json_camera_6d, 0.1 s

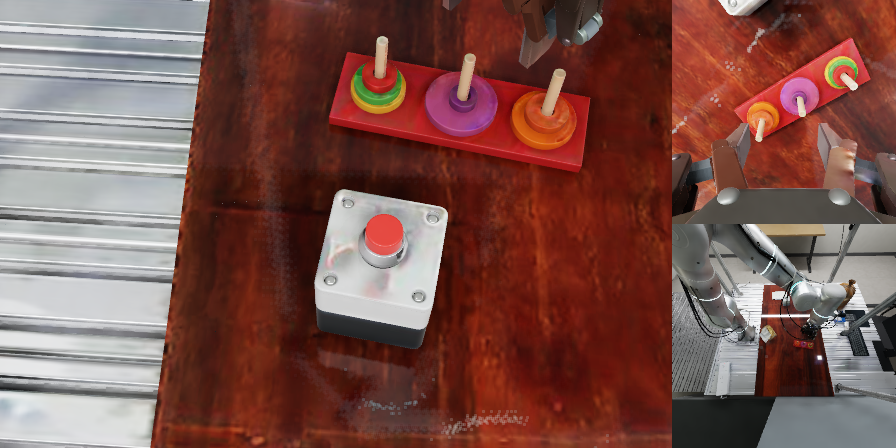R 94 -121 525, 9 38 92, -70 -63 33, 53. Camera 552, 0 -45 -89
{"arm": {"position": [0.094, -0.121, 0.525], "rotation": [-0.707, 0.675, -0.211, -0.702, -0.631, 0.331], "gripper": 0.053}}

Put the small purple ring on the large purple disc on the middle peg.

{"arm": {"position": [0.088, -0.118, 0.477], "rotation": [-0.702, 0.676, -0.223, -0.708, -0.630, 0.318], "gripper": 0.093}}
